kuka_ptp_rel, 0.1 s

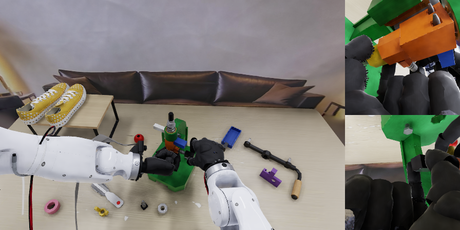R joints -103 -85 75 -110 -81 8 11, 457 -71 140, 34 63 -70, -90 42 -6, 14, tips -37 -136 193, -18 -152 190, -42 -128 96, -29 -131 86, -8 -124 83. L joints 10 -61 44 -80 124 33 9, 489 -5 114, 86 -26 -43, -29 -96 0, 24, tips -14 136 199, -9 163 184, -28 134 93, -16 135 89, 2 128 78. Camera 83 -17 686, 72 1 -69, 1 -100 -1

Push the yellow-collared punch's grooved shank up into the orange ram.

R: PTP_REL {A1 0.10, A2 -0.14, A3 -0.17, A4 0.11, A5 -0.17, A6 0.14, A7 0.01}
R: GRIP(0.0)
L: GRIP(0.0)
